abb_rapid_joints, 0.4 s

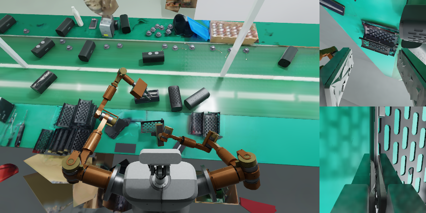R joints 150 -99 -137 -92 12 99 -26, 363 31 76, 48 18 -86, 86 8 50, 0. L joints 7 88 -74 -34 -82 97 -119, 592 86 231, -37 -73 -57, 92 -23 -31, 32. Camera -94 -7 1410, 46 1 -89, 0 -100 -1
T_ROB_R: MoveAbsJ [149.9,-98.7,-136.7,-91.8,12.3,99.1,-26.0], vmax, fine, tool0;
T_ROB_R: g_MoveTo 0.0;
T_ROB_L: MoveAbsJ [7.0,88.4,-73.6,-34.0,-81.6,97.4,-119.1], vmax, fine, tool0;
T_ROB_L: g_MoveTo 32.3;

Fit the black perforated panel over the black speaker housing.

T_ROB_R: MoveAbsJ [149.0,-96.5,-144.3,-97.8,-3.1,99.1,-26.1], vmax, fine, tool0;
T_ROB_L: g_MoveTo 31.8;
